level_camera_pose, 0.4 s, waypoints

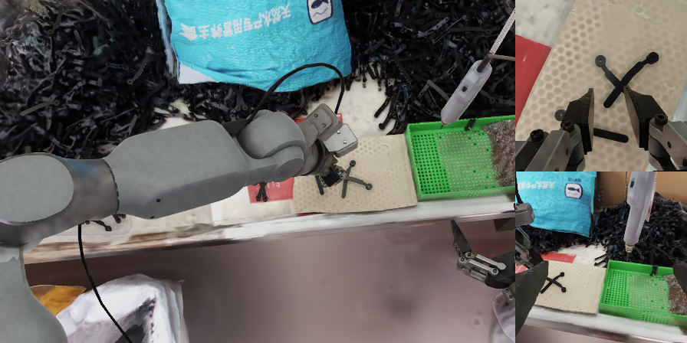R 339 911 319, -26 26 93, 96 -1 27, 100. L 147 1082 463, 41 88 24, 53 -2 -85, 25. Camera 1143, 0 92 39, 100 0 0
R585728330474526593596499527100 L537771366541588524553498415025

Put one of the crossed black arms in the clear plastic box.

L540770365550586506511500401025
